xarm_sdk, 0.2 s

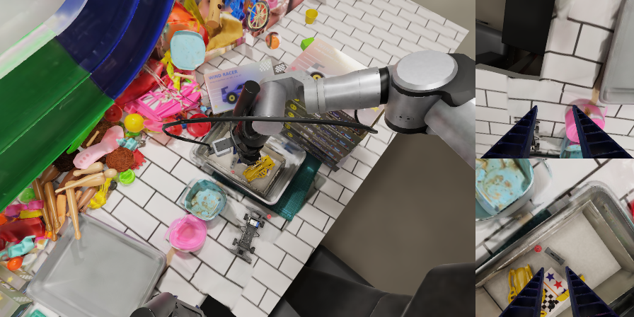R 483 -161 55, 16 30 -94, 89 -46 0, 32. L 314 219 126, 0 2 -100, 94 33 1, 51. Camera 310 38 771, 22 -26 -94, -76 -66 1
right.set_servo_cartesian([483.0, -161.4, 55.5, 179.9, -19.9, 62.8])
right.set_gripper_position(266)
left.set_servo_cartesian([313.6, 219.1, 126.5, 179.7, -1.3, 109.2])
left.set_gripper_position(420)

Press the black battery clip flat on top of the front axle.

right.set_servo_cartesian([484.3, -161.8, 55.6, 180.0, -19.9, 62.6])
right.set_gripper_position(270)
left.set_servo_cartesian([313.9, 219.4, 126.4, 179.7, -1.3, 109.2])
left.set_gripper_position(424)
